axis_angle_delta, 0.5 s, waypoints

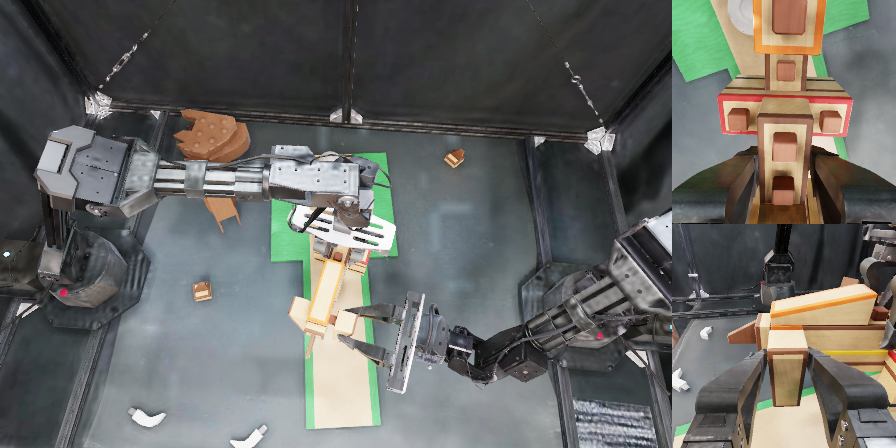R -89 -31 157, 20 98 -1, 98 -20 2, 31. L 24 -10 163, -1 3 -100, -19 -98 -3, 31. Camera -260 -17 867, 44 2 -90, 8 -100 1

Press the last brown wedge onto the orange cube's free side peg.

right position: 0.2 0.2 0.0; rotation: -0.20 0.93 -0.30 0.2; gripper: 0.0
left position: 0.0 -0.1 0.3; rotation: -0.73 0.46 -0.50 0.7; gripper: 0.0
